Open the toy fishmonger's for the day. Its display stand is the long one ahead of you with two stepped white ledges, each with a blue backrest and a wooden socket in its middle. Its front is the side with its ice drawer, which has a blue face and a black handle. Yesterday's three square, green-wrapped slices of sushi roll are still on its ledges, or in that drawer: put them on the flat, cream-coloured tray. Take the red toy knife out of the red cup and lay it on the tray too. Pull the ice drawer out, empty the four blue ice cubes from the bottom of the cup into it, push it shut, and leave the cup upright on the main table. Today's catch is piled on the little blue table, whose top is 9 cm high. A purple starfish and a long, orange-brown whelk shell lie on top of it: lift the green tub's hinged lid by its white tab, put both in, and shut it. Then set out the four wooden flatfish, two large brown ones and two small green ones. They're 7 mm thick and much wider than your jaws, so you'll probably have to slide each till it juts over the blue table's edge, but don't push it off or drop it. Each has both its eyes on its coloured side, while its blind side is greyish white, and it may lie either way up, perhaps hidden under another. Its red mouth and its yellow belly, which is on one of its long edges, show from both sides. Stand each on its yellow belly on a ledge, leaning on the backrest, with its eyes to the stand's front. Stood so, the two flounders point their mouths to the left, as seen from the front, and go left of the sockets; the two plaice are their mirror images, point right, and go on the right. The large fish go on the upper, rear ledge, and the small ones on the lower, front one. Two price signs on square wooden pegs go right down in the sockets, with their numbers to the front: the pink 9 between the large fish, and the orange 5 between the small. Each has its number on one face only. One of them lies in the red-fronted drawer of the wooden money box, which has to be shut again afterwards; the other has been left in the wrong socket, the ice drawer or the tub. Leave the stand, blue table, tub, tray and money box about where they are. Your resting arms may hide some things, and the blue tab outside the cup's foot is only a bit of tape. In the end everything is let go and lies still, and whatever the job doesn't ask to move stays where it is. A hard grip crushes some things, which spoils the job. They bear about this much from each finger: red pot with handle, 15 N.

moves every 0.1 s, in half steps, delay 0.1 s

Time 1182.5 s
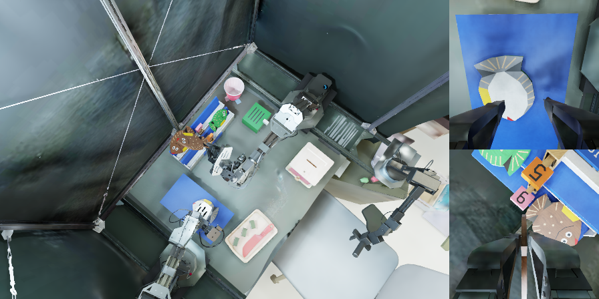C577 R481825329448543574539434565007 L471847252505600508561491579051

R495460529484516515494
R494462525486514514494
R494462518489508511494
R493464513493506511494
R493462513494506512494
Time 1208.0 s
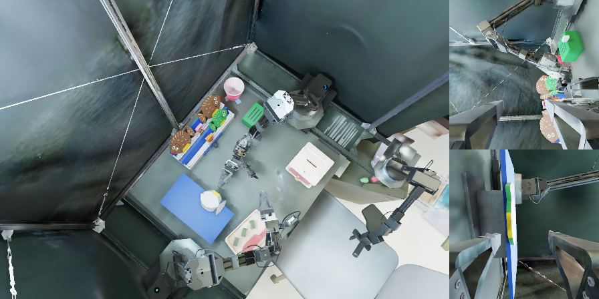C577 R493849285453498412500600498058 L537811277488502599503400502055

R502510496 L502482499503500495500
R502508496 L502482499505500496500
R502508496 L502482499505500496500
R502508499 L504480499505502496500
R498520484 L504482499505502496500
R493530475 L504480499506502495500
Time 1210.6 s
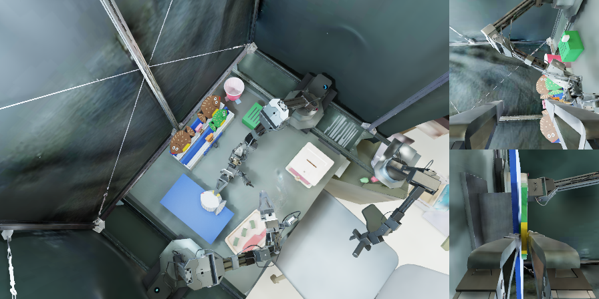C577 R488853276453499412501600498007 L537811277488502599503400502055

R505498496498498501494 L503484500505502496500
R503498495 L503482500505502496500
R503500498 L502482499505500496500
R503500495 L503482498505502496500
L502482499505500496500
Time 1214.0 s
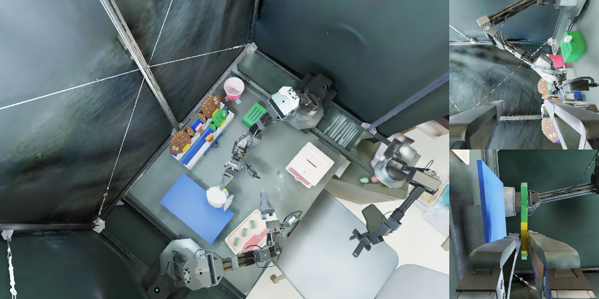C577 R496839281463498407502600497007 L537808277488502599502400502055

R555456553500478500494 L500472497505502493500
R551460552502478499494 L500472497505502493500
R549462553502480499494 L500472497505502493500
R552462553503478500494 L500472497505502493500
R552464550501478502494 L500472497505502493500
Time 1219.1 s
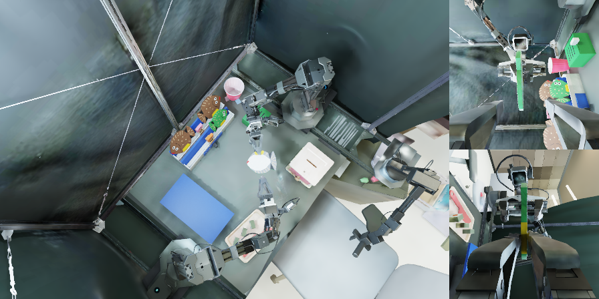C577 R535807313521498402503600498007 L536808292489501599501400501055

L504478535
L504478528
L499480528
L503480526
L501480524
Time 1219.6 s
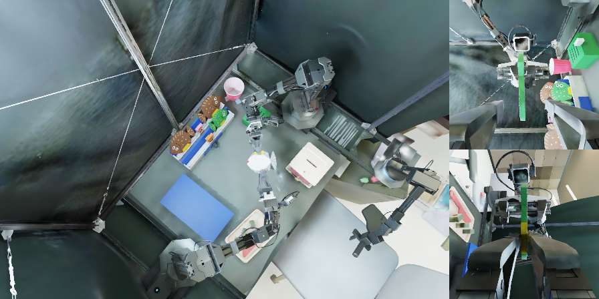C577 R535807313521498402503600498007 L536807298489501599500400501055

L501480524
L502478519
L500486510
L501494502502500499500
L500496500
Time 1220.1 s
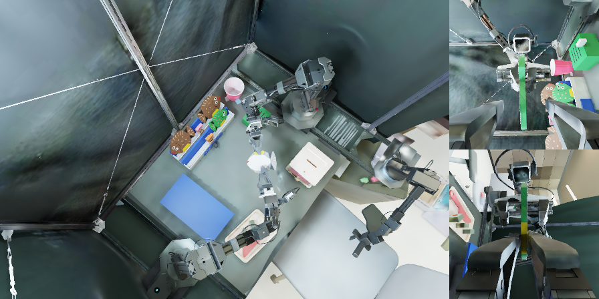C577 R535807313521498402503600498007 L536807301489501599500400501055

L500492500
L500492500
L500490500502500496460
L498492501503500498460
L502492499503500498460
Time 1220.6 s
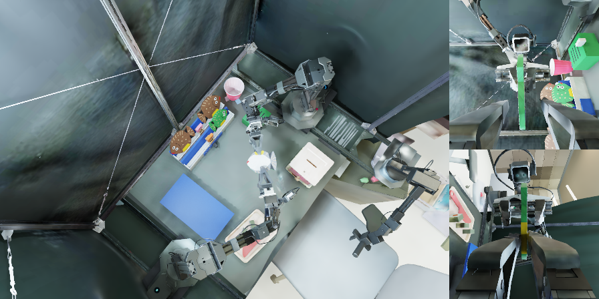C577 R535807313522498402503600498007 L536807301489502599500400502032

L500490500503500498478
L500492500500500497494
L500492500500500497494
L498494501502500499494
L498492501
L498494501
L500492500
L500492500
L500492500
L500492500
L499492498
L499492498
L499492498
L498494501
L498494501
L498494501
L500494500
L500494500
L499494498
L500494500
L500494500
L500494500
L499494498
L499494498
L500494500
L500496500
L497496500
L500494500
L498494501
R500500500501500502514 L500498497
R500500500501500502509 L500500497
R500502500501498502521
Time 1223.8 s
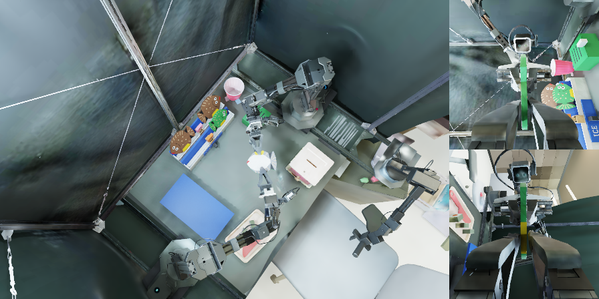C577 R535807313521497402503600498012 L536807301489501599500400501007

R502504499501498502514
R500506500503498500508
R502506499
R500506500
R500506500
R492508529
R482510558
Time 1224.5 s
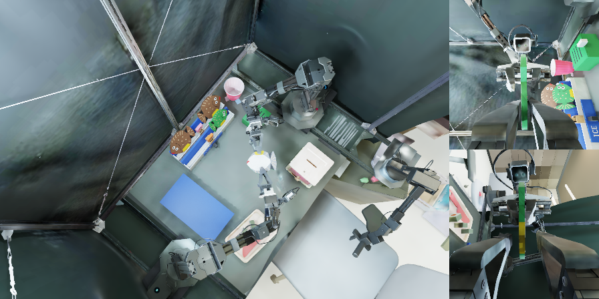C577 R535807313521497402503600497029 L536807301489501599499400501007

R477510561
R506506556507504499500
R538500551512506499500
R543500538512504499500
R551500529514508499500 L472506494489496496495
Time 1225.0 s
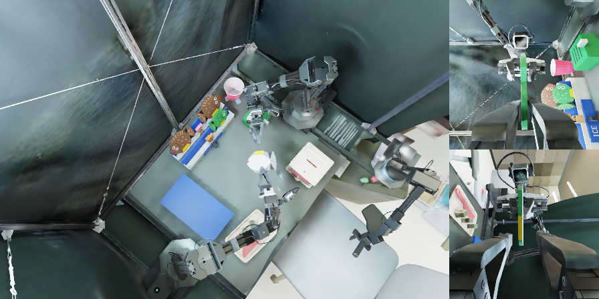C577 R536806325518499402502600500029 L536807301489501599499400501007

R566498522517510499500 L443512486480492490495
R574498523520512500500 L422510482474490487495
R576498522522514498500 L423510487473490485495
R575500525520514497500 L430512492473490485495
R574500523520514497500 L435514495474488487495
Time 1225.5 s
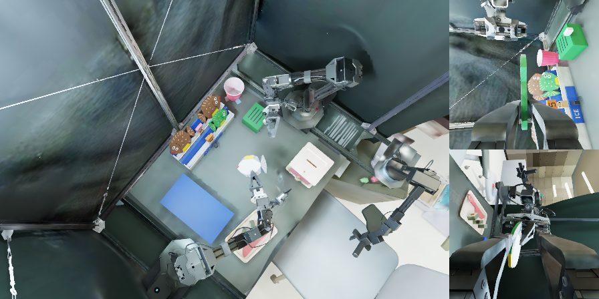C577 R551802330509510401502599510029 L525810297485517597491402515007

R548502516516508500500 L431518496468488485494
R525504506510502503500 L422522495464486483495
R507508502 L420522499463486478495
R498512501 L422522501461486477495
R497514502503500495500 L427516507461486477495
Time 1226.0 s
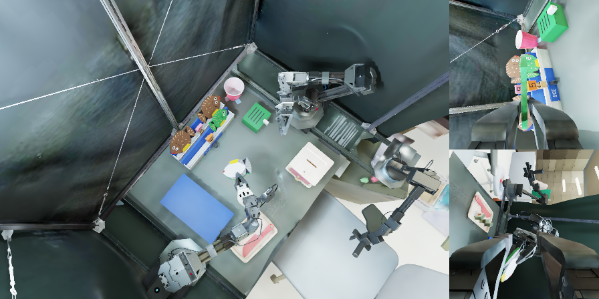C577 R559800332504517401499599517029 L511814295480542588476410537007

R497514502503500495500 L432512510463486476495
R496514501503500495500 L436510515465486474495
R496514501502498493500 L439508520465486472495
R497514502502498493500 L440512524463486473495
R497514502502498493500 L441514529465486474495
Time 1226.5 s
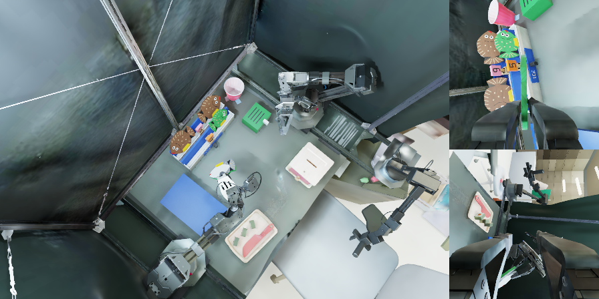C577 R559800332504517401499599517029 L495818296481569570458430558007

R494514502503500495500 L442516533463486476495
R494514502503500495500 L446520535463486476495
R496514501503500495500 L447522539460484475495
R494514502503500495500 L449518545462484474495
R494514502503500495500 L451514551465486474495
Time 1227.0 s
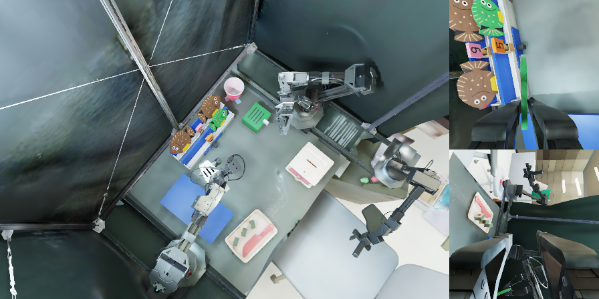C577 R560800332504516401499599516029 L482822302487589544442457569007

R494514502503500495500 L451514554466486473495
R494514502503500495500 L453512557466486473495
R494514502503500495500 L453512560465486474495
R494514502503500495500 L456508563465488474494
R494514502503500495500 L456506567467488475494
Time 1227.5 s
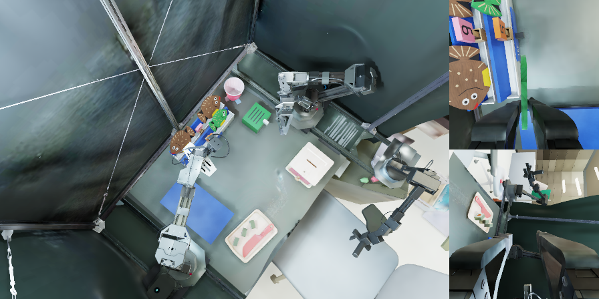C577 R560800332504517401499599516029 L472825310498598519430486570007

R494514502503500495500 L472506548480494480495
R496512501 L476502544484494482495
R498506501 L485498545485496484495
L483500544485496484495
L477500536487496487495
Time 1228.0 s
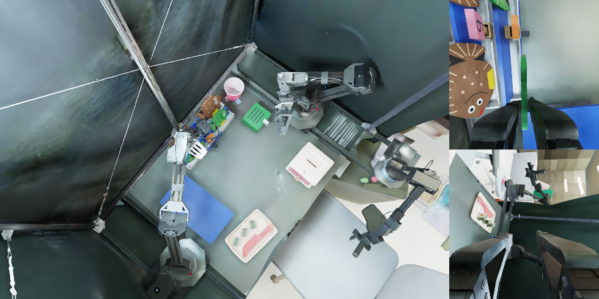C577 R559801332504518402500598518029 L466827320510599498424509565007

L478500530490496487495
L481498525491496489494
L486498521495498491495
L490496516497500492495
L495500509
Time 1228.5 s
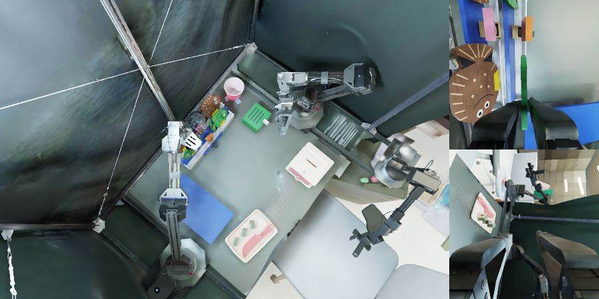C577 R559801332504518402500598518029 L462829326517598488423521560007

L497506505500500497494
L498510504499500498495
L498506501
L500502503
L498498504
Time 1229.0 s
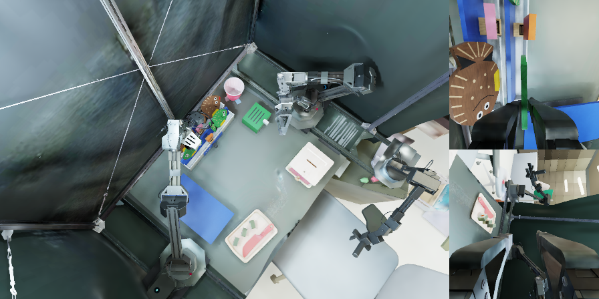C577 R559801332505518402501598518029 L461830326516597485422522559007

L498498504
L499496506
L500494503
L498494504
L498496504
L498492504
L501492504505502496495
L498492504505502496495
L498492504505502496495
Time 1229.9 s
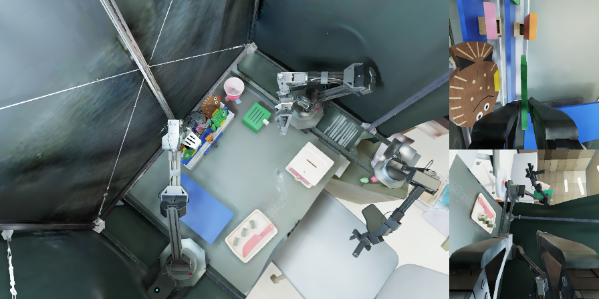C577 R559801332505518402501598518029 L461831326516597484422522558007

L500492503
L500490503
L501488504505502496495
L500488503
L498488504505502496495
L499488506505502496495
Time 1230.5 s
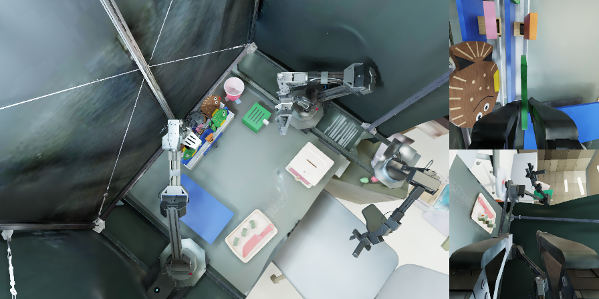C577 R559801332505518402501598518029 L461832326516597484422523558007

L499488506505502496495
L499492506505502496495
L499494506505502496495
L499496506505502496495
L499496506
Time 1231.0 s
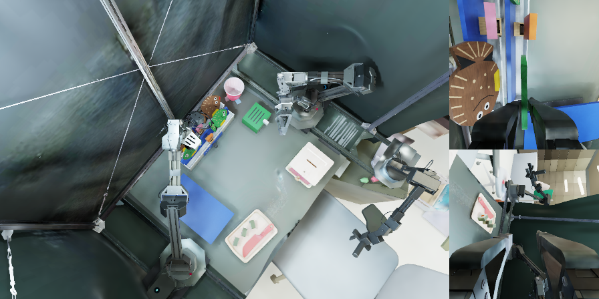C577 R559801332505518402501598518029 L461831326516597484422522558007

L500492503
L500492503505502496495
L500490503505502496495
L500484503505502496495
L500482503505504496495
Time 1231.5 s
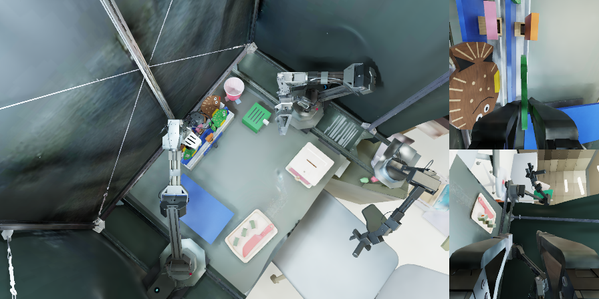C577 R559801332505518402501598518029 L461832326516597484422523558007

L497484505505502496495
L498490507505502496495
L499494506505502496495
L501494507505502496495
L499494506505502496495
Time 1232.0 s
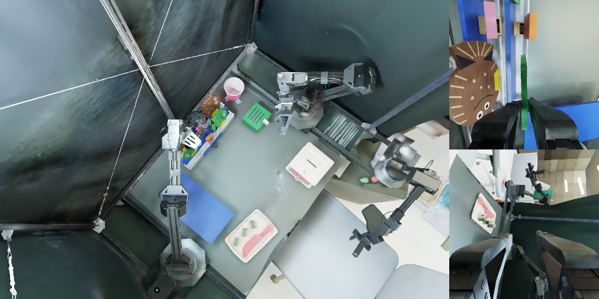C577 R559801332505518402501598518029 L461831326516597484422522558007

L499494506505502496495
L502496506508502497495
L502496503508502497495
L504492502509504495495
L504490502509506495495
L505490503508504497495
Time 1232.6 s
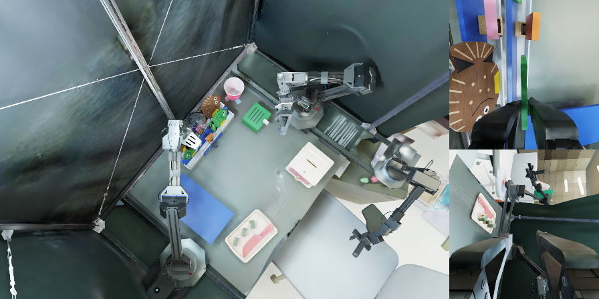C577 R559801332505518402501598518029 L461834326516597484422522558007

L507494502508504497495
L507494502508504497495
L507492502508504497495
L507490502508504497495
L505492503508506497495
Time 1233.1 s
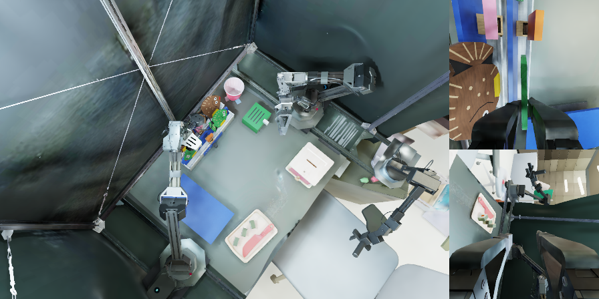C577 R559801332505518402501598518029 L461837326516598485421522558007

L507490502508506497495
L507492502506504495495
L507494502506504495495
L508492504508504497495
L507492505508504497495
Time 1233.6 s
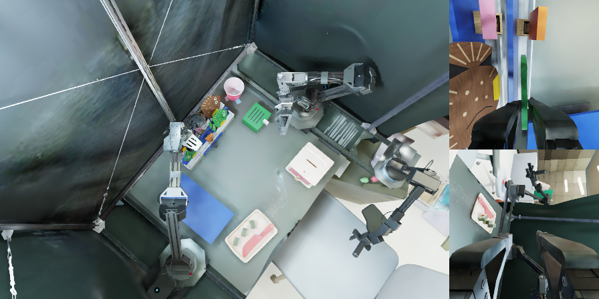C577 R559801332505518402501598518029 L461840326516597484422522558007

L507492505508506497495
L505490503509506495495
L505492503508504497495
L505490503508504497495
L505490503506504495495
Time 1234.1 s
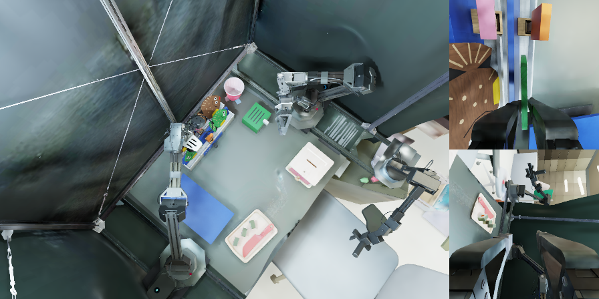C577 R559801332505518402501598518029 L461843326516598485422522558007

L507494505506504495495
L505494503506504495495
L504492505508504497495
L504494505508504497495
L504494505509504495495
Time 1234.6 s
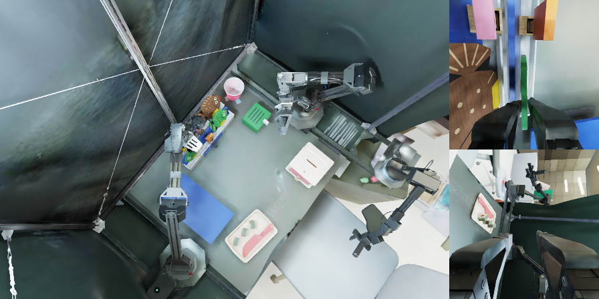C577 R559801332505518402501598518029 L461846326516597484422522558007

L504492505506504495495
L504490505506504495494
L504496505506504495494
L502498506506502495495
L500500500500500500494
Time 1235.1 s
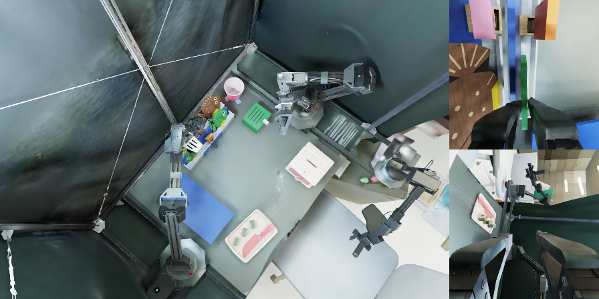C577 R559801332505518402501598518029 L461847326516598485422522559007

L500500500
L503498500
L502498503
L504496505
L505498506
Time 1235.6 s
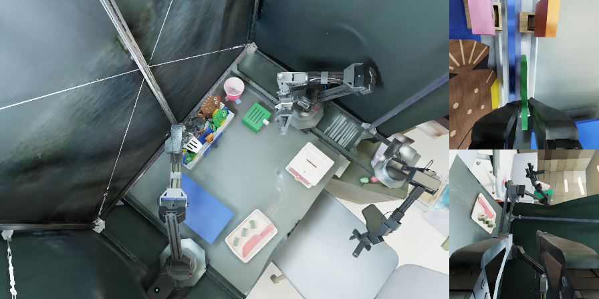C577 R559801332505518402501598518029 L461847325515598484422522558007

L505498506
L505498506
L505498506505502496514
L505500506505502496505
L505496506
L504496505
L504492505
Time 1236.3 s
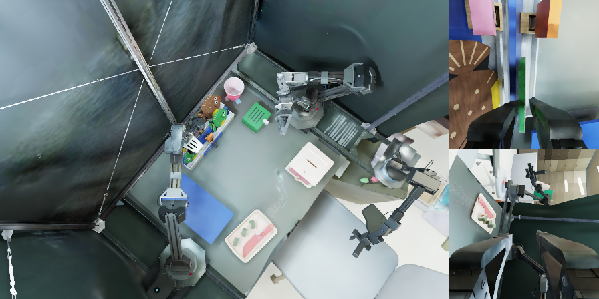C577 R559801332505518402501598518029 L461847326515598485421521558012

L504494505
L504496505
L505496503502502496509
L505494503502502496509
L504496505502502496505
L505496506
L506494508
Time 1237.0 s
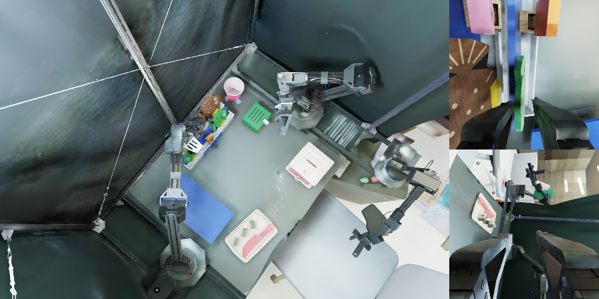C577 R559801332505518402501598518029 L461847325515598484422522558019

L505494509505502496500
L500462513
L494430515
L497408490
L500404464504502499500
L504416443508502501506
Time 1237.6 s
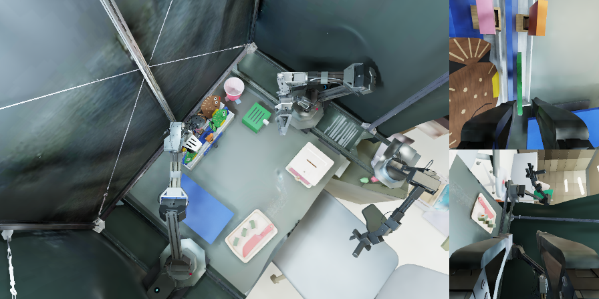C577 R559801332505518402501598518029 L461838324514597483422522558019

L507430431511502501506
L513444426512504503500
L514464453510504500500
L512470450507504499500
L509472440507502499500
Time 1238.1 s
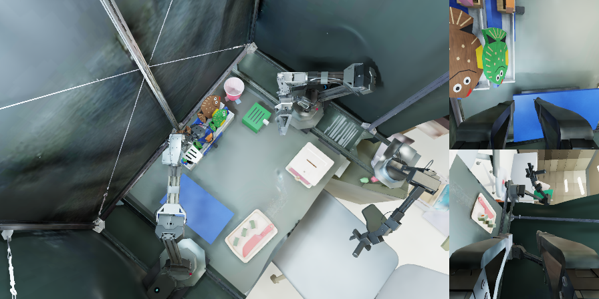C577 R559801332505518402501598518029 L461827312511598487421517559025

L510466426508502501500
L510474449508502501500
L509480447507504499505
L509482437506504501505
L507476425507502502500
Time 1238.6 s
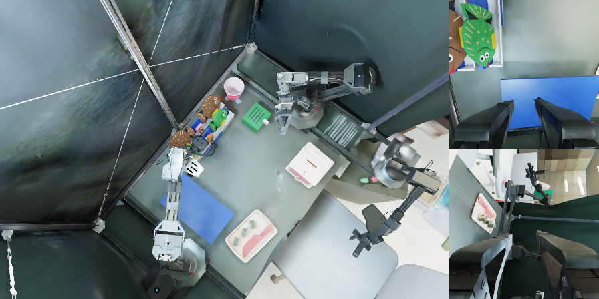C577 R559801332505518402501598518029 L462822297508599489421513560028

L510482449507502499500
L511486446506502501500
L509488437507502502500
L512486424507504502500
L512490447506504501500
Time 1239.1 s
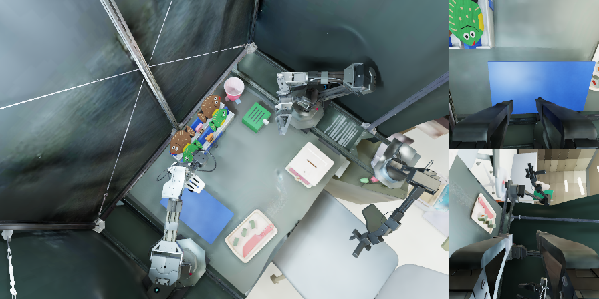C577 R559801332505518402501598518029 L463818282505600493421508560029

L509494447
L509498437504502502500
L511494427505504503500
L510498449
L510506454
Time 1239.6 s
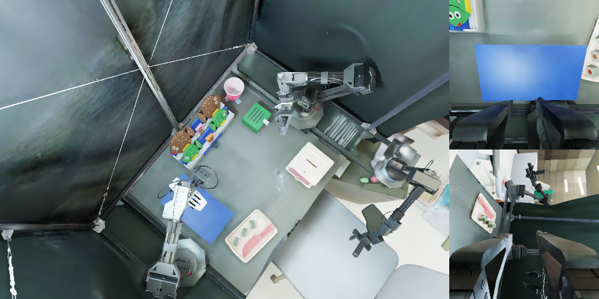C577 R559801332505518402501598518029 L464816268501600497421503561029

L505510458503502500500
L506510459
L508510465
L509510475500502500500
L508510481
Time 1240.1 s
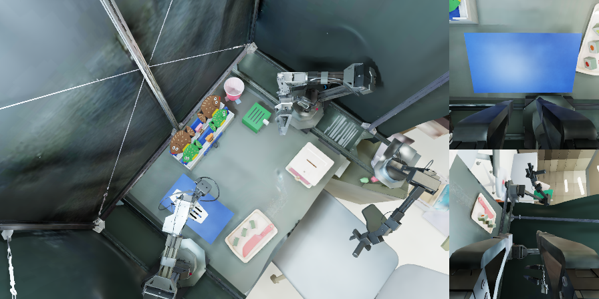C577 R559801332505518402501598518029 L465816258500600499421501562029

L508510484
L506510485500502500500
L505508491
L508502497502502499500
L506496501505502496500
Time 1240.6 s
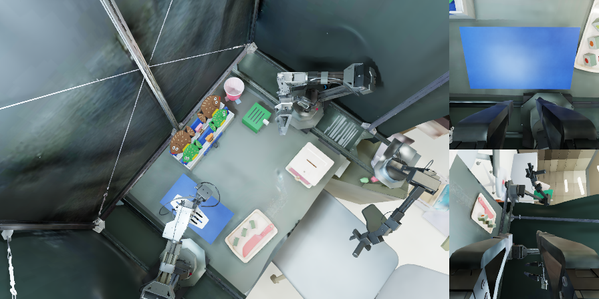C577 R559801332505518402501598518029 L465817254499600500421499562029

L506496501
L505502503
L507506505
L507508505
L507508505
L507508505
L507506505
L507506505
L507508505
L507508505
L507506505
L507508505
L507508505
L507506505
L507508505
L507506505
L507506505
L507508505
L507508505
L507506505
L507508505
L507508505
L507508505
L507508505
L508508507
L507508505
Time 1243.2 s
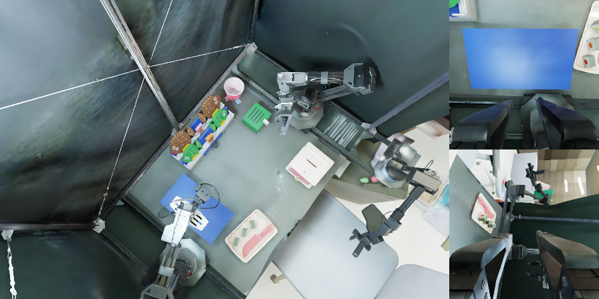C577 R559801332505518402501598518029 L465815254500600503421498561029

L502504503
L502504503
L502504503
L502504503
L502504503
